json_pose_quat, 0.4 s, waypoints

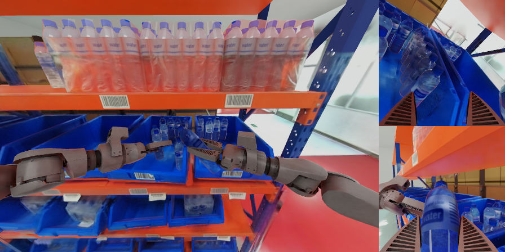R 423 2 311, 45 89 1, 89 -45 -4, 67. L 475 149 268, 73 -59 -34, -32 -74 60, 89. Base. Camera 52 24 565, 91 0 -41, 0 -100 0
{"right": {"position": [0.423, 0.002, 0.311], "rotation": [0.384, -0.608, -0.356, -0.597], "gripper": 0.067}, "left": {"position": [0.475, 0.149, 0.268], "rotation": [0.363, 0.818, 0.002, 0.446], "gripper": 0.089}, "base": [0.000, 0.000, 0.000]}

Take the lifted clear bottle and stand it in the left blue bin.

{"right": {"gripper": 0.027}, "left": {"position": [0.372, 0.087, 0.346], "rotation": [0.505, 0.775, 0.026, 0.378], "gripper": 0.090}}
